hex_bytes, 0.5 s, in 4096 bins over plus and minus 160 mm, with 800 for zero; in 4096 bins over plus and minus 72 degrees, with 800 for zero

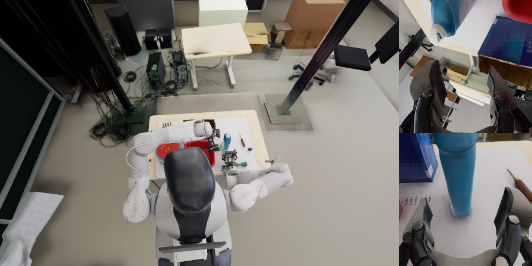R 215 1205 524, -5 11 99, 100 -2 5, 85. L 105 1037 561, 40 86 31, -91 41 4, 55. Camera 1294, 0 87 49, 100 0 0

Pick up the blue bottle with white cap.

81C7F186281581C80B5268067FC8028008008008DD
